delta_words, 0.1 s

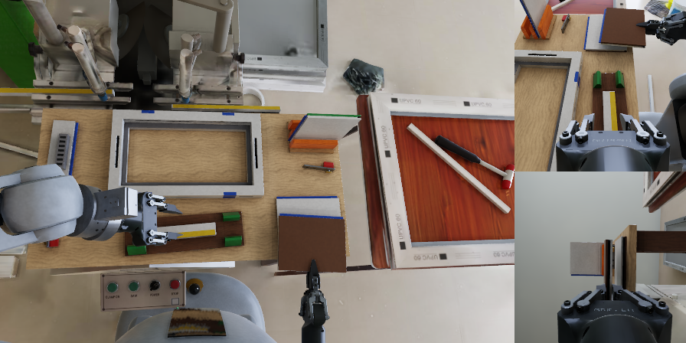R 256 834 37, 4 0 100, 0 100 0, 10. L -30 781 111, 58 81 5, 9 0 -100, 41. Camera 1068, 15 95 27, 99 -16 0

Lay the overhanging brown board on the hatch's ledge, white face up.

R left 6 up 28 away 3 tipaway 2 ccw 2 tipright 2 close 10 L left 10 up 8 away 11 tipright 5 close 5
